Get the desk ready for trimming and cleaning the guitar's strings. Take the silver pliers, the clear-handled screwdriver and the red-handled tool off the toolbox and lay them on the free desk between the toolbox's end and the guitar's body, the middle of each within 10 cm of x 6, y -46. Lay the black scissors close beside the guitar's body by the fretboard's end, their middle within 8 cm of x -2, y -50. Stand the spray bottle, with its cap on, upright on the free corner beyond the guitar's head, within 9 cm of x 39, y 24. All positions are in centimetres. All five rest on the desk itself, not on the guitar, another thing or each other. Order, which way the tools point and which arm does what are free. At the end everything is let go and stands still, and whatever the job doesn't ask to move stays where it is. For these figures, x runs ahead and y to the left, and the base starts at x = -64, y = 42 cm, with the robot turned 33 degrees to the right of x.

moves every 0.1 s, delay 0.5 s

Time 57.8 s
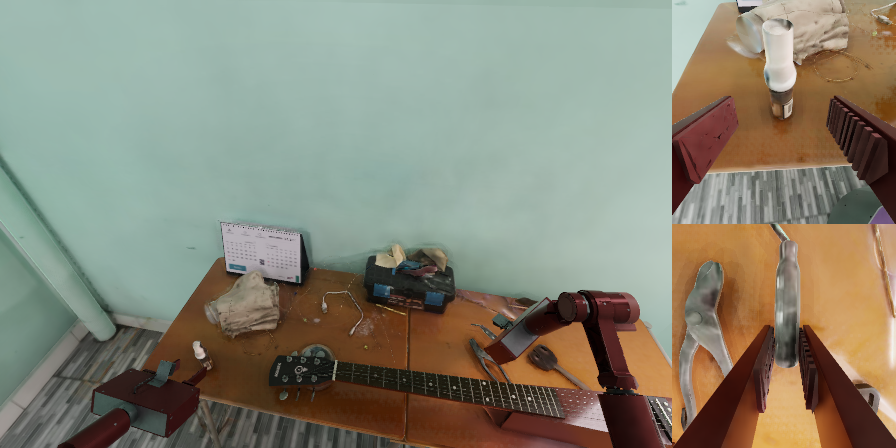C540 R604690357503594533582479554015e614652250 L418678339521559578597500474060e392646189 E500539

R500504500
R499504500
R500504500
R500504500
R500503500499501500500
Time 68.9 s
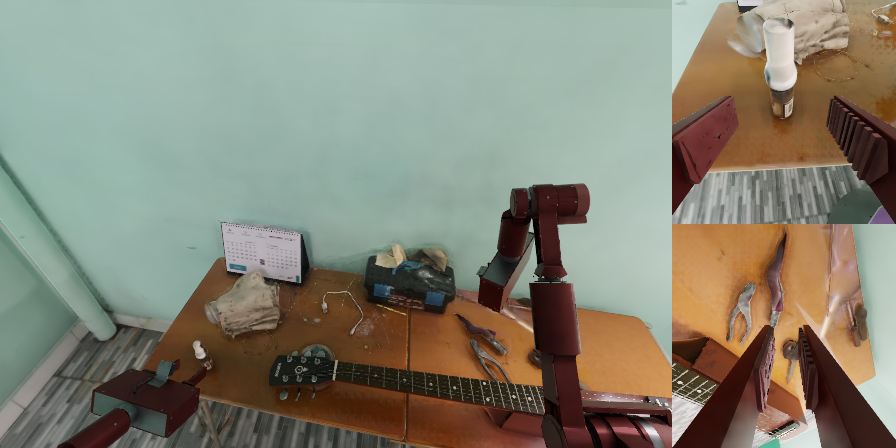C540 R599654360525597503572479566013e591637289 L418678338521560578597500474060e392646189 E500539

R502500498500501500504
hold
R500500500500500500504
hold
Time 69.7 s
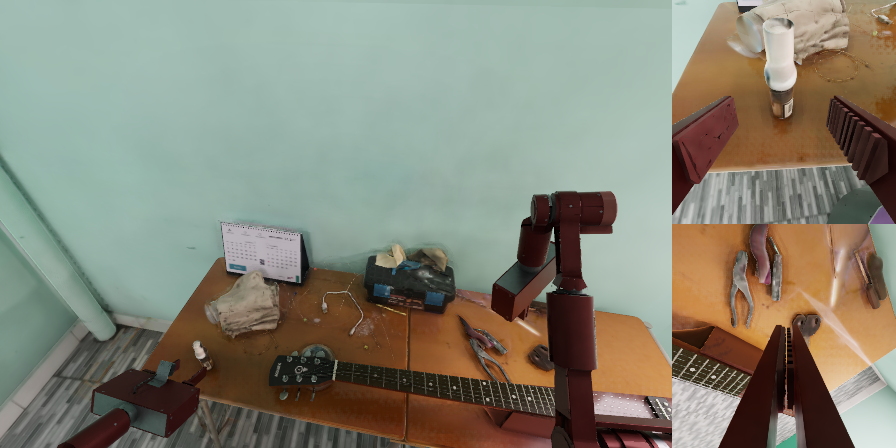C540 R603653355526597501579479558000e593639286 L418678338521560578597500474060e392646189 E500539

R500501500500500500512
hold
hold
hold
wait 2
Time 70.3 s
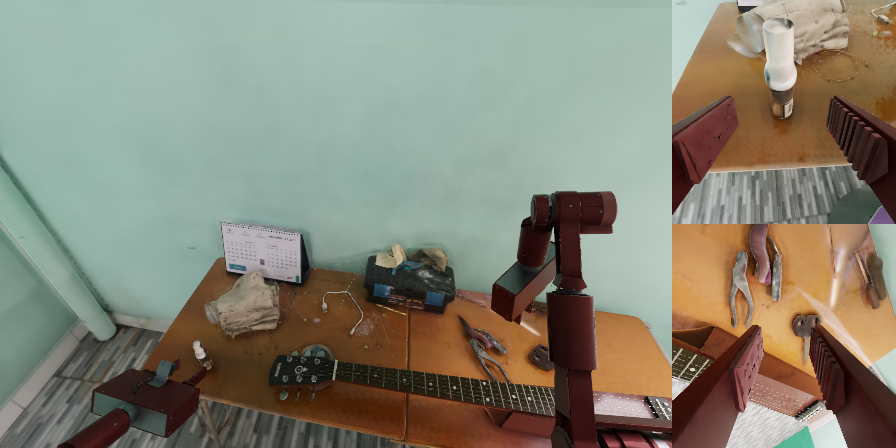C540 R603653355526597501579479558031e593639286 L418678338521560578597500474060e392646189 E500539

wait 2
R497509506e501501499
R490532521503500501500e503504494
R482557533505500504500e505508488
R473572532505501508500e506509485
R471570523504503509500e506509486
R480547511502503506500e505506490
R492519502e502502496
R499503500
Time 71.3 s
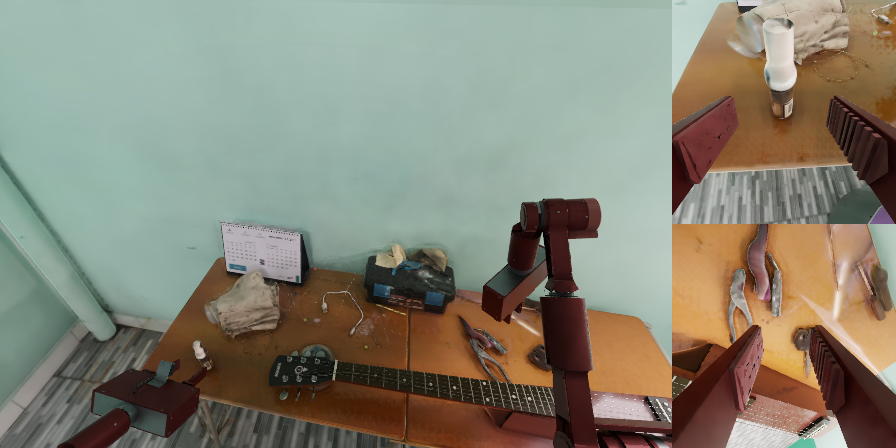C540 R598667363522597505580479556031e594640284 L418678338521560578597500474060e392646189 E500539

hold
hold
hold
R500503500
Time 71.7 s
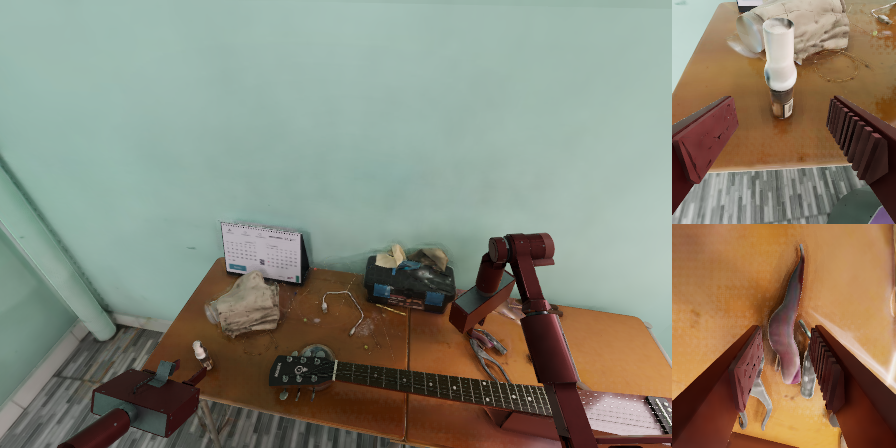C540 R590687369514599507584485552031e596643280 L418678338521560578597500474060e392646189 E500539

R500506500
R500506500
R499505500
R499505500
R500504500
R501504500
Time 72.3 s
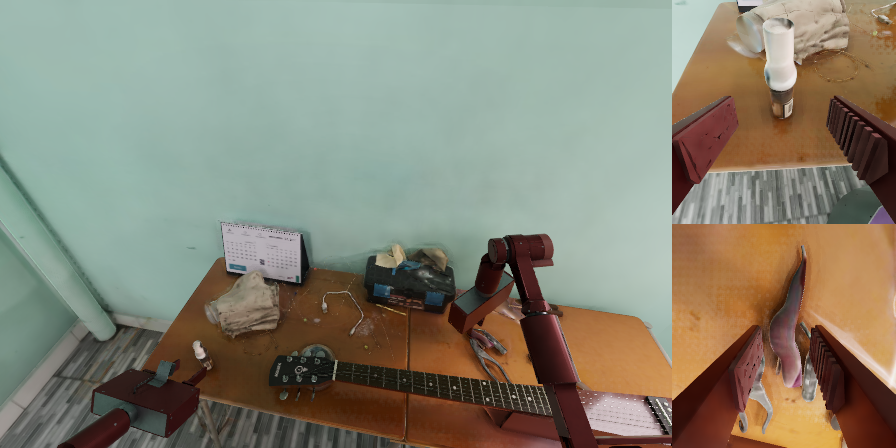C540 R590688369514599508584484552031e596643280 L418678338521560578597500474060e392646189 E500539

R501504500
R500504500
R500503500
R500503500
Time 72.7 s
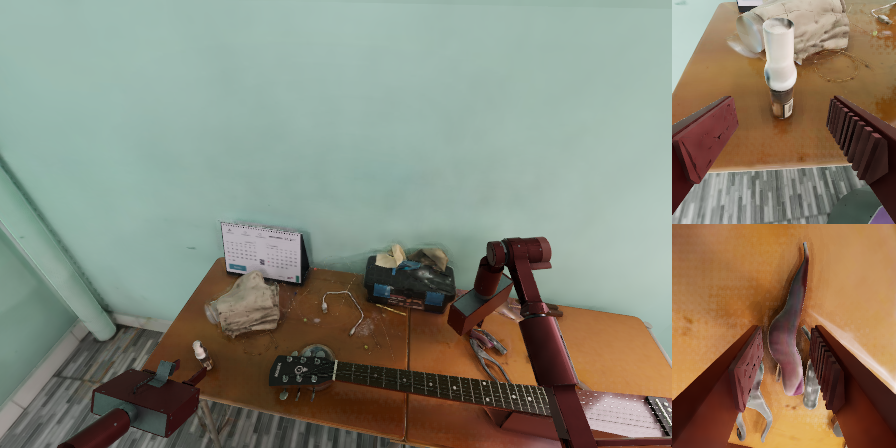C540 R590690369514599508584484552031e596643279 L418678338521560578597500474060e392646189 E500539

R500504500
R501505500
R501504500
R500504500
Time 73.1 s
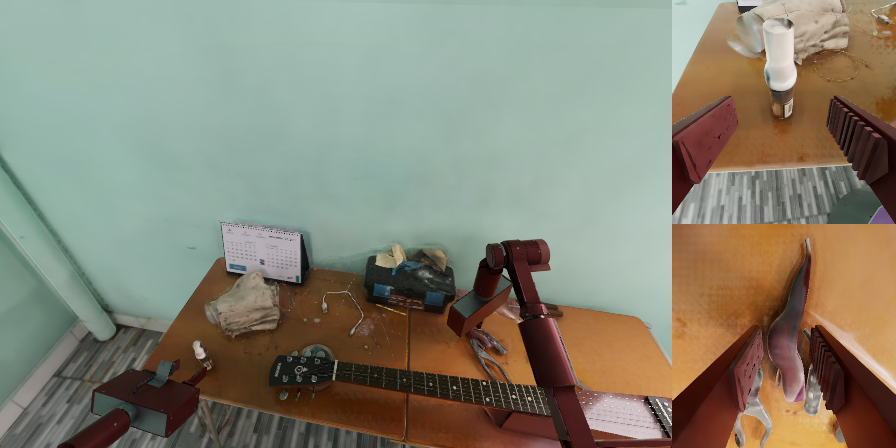C540 R590691369514599508584484552031e596644279 L418678338521560578597500474060e392646189 E500539

R500503500
hold
hold
hold
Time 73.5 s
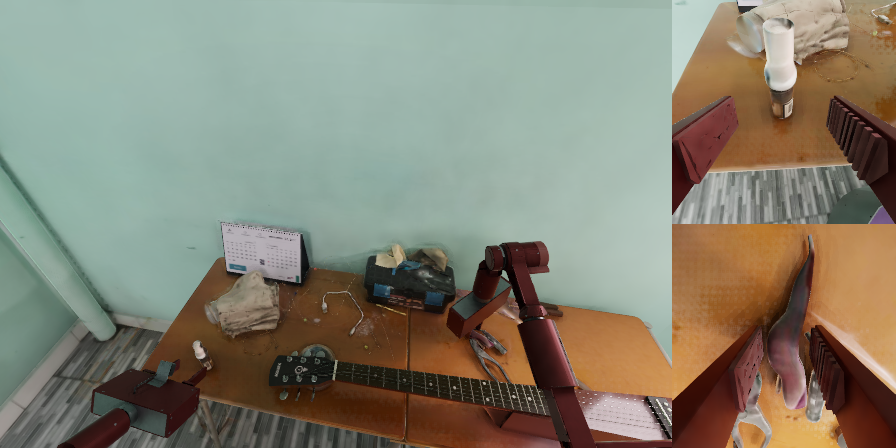C540 R590693370514599508584484552031e596644278 L418678338521560578597500474060e392646189 E500539

hold
R501502500501500500495
R501503499501500500495
hold
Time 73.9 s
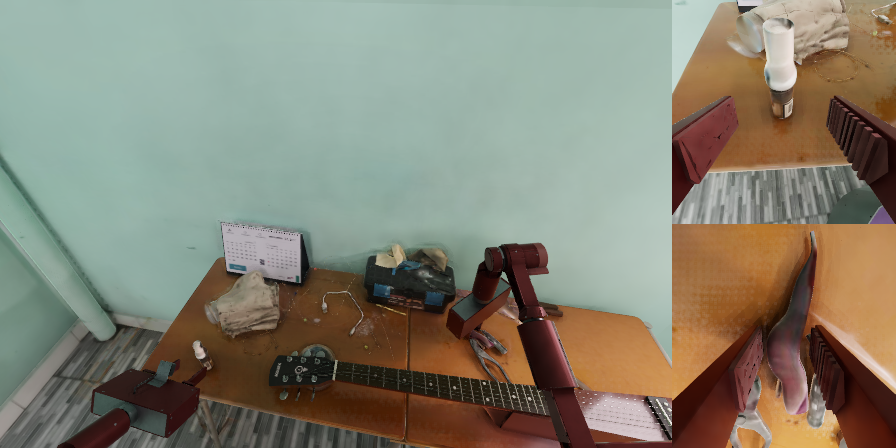C540 R590694370514599508584484552031e596644278 L418678338521560578597500474060e392646189 E500539

hold
hold
hold
R500500500500500501493
R500500500500500501493
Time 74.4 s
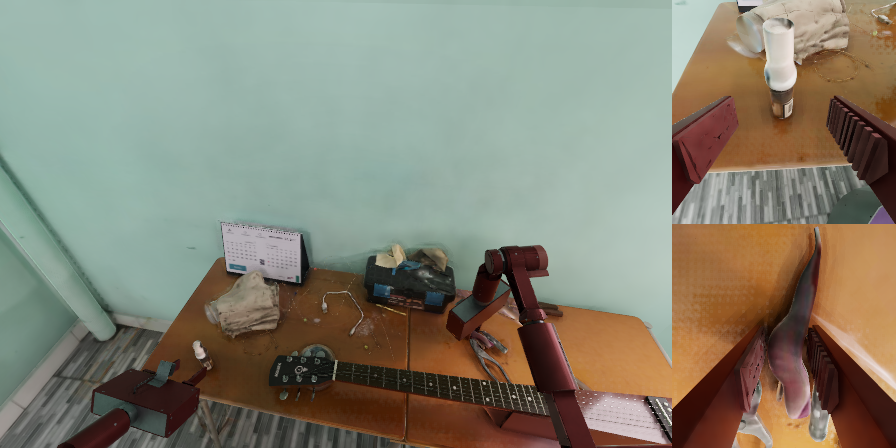C540 R590694369514599508584484552027e596644277 L418678338521560578597500474060e392646189 E500539

R500500500500500500487
R500500500500500500488
R500500500500500500489
R500500500500500500493
R500500500500500500493
R500500500500500500493
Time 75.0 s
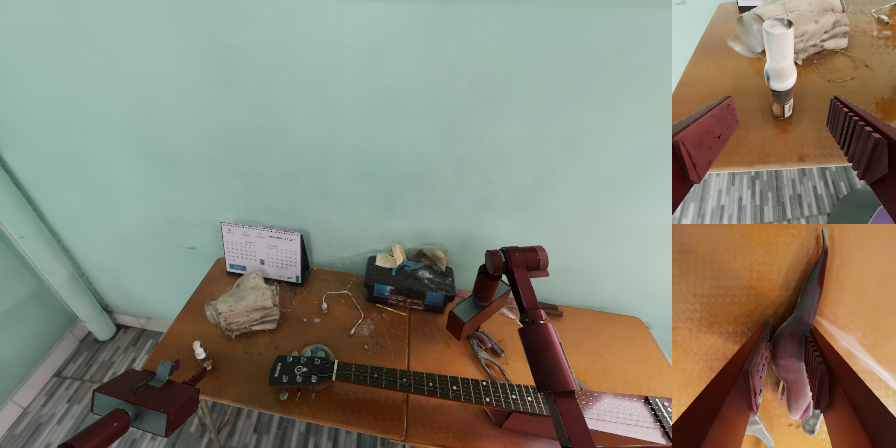C540 R590695369513599508584484552020e596644277 L418678338521560578597500474060e392646189 E500539

hold
hold
hold
R500495500
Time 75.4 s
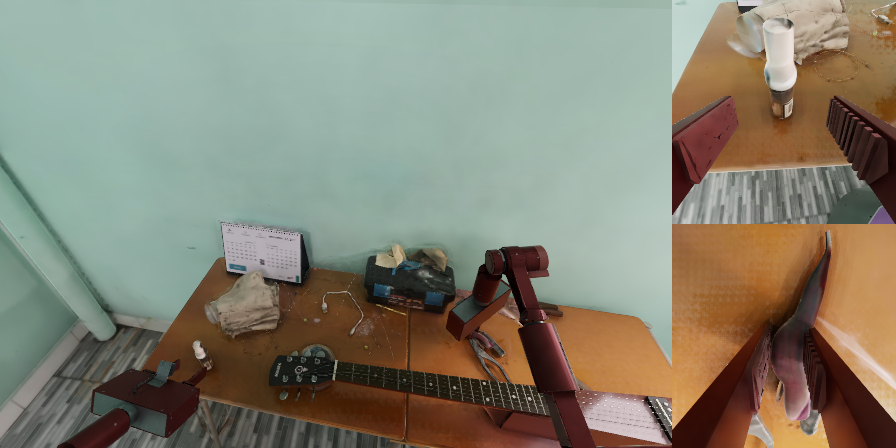C540 R590695369513599508584484552020e596644277 L418678338521560578597500474060e392646189 E500539

R500489500
R500488500
R500488500
R500488500
R500488500
R500488500
R501488500
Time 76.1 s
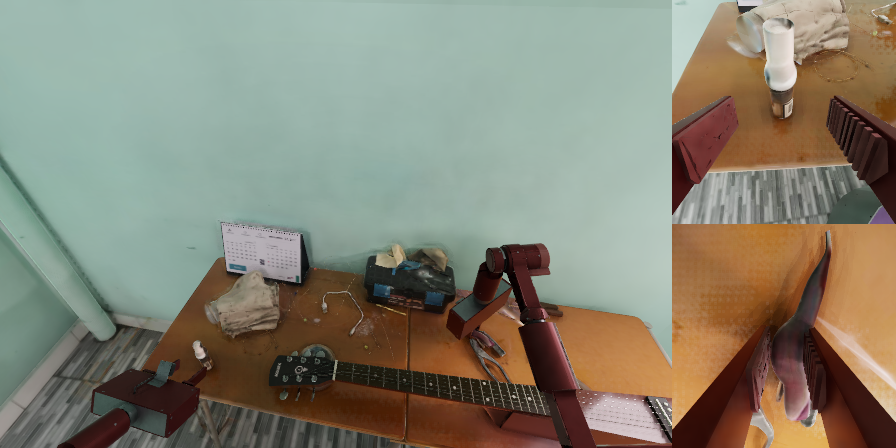C540 R590692369513599509584484552020e596644278 L418678338521560578597500474060e392646189 E500539

R501493501
hold
hold
hold
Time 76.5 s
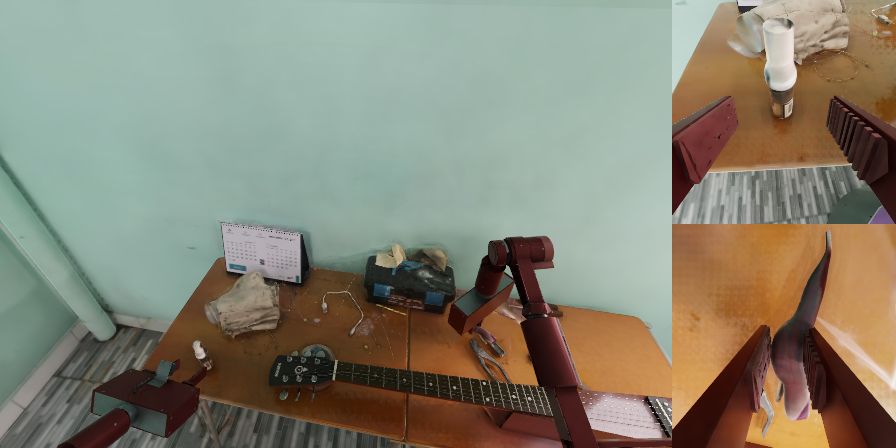C540 R589686369514599508584484552020e597643279 L418678338521560578597500474060e392646189 E500539

R512504487500502501490e502506488
R541510458500507501490e508518460
R566512435500511500490e512524440
R559510441499510499490e510518448
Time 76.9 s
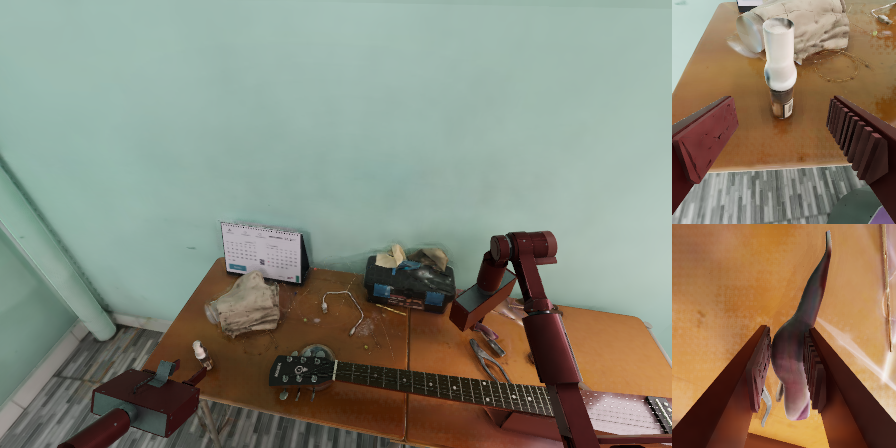C540 R591684369513599509584484552020e598645275 L418678338521560578597500474060e392646189 E500539

R527505471499504499490e505507476
R505501494
hold
hold
hold
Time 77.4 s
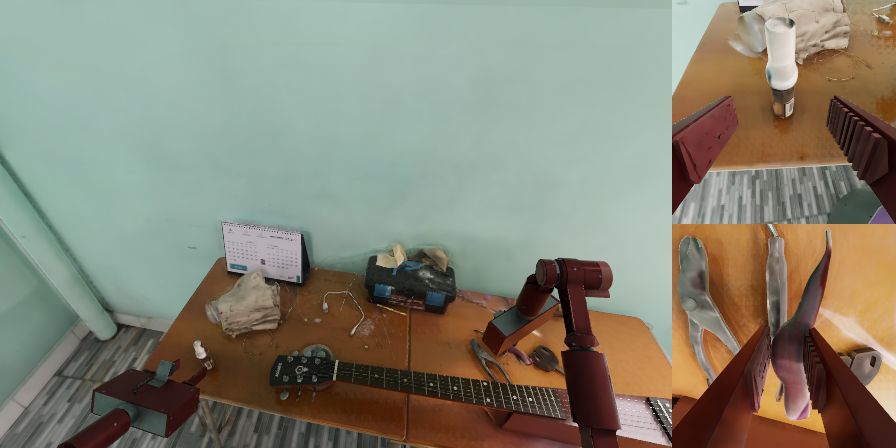C540 R613688348514599506590484541020e600649264 L418678339521560578597500474060e392646189 E500539

R499503501
R499505501
R499505501
R499504501
R499504501
R499504501501501499490
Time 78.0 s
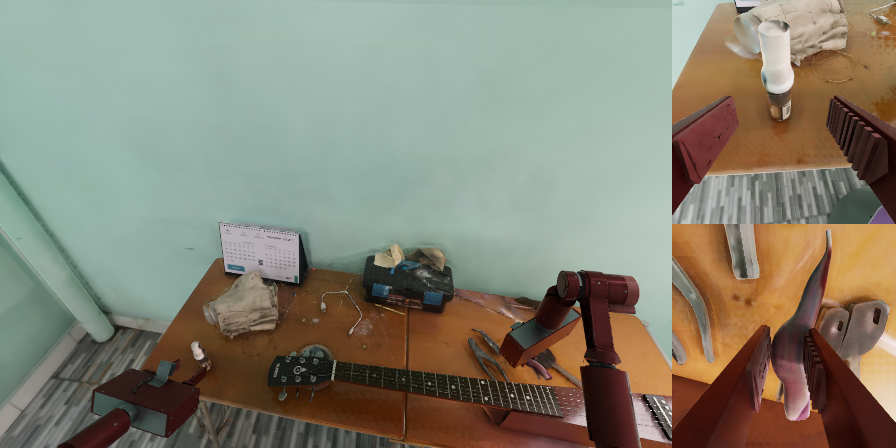C539 R610683351515599506590484541020e598646263 L414673341521560578597500475060e388641192 E500539

R499504501
R499504500
R499503501
R499504501
